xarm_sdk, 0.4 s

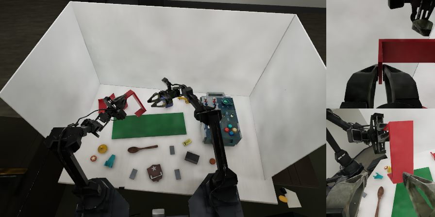R 456 21 224, -37 93 -4, 81 30 -51, 66. L 471 162 275, 82 -57 0, -27 -40 -88, 6. Camera -167 -8 1059, 57 -4 -82, -6 -100 1
right.set_servo_cartesian([455.9, 21.1, 224.0, -94.8, -59.4, 26.0])
right.set_gripper_position(850)
left.set_servo_cartesian([471.1, 161.7, 274.6, -89.8, -28.9, -124.9])
left.set_gripper_position(78)

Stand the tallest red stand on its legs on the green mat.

right.set_servo_cartesian([456.0, 21.1, 224.0, -94.8, -59.4, 25.9])
left.set_servo_cartesian([446.3, 143.3, 276.6, -83.6, -34.2, -132.8])
left.set_gripper_position(0)
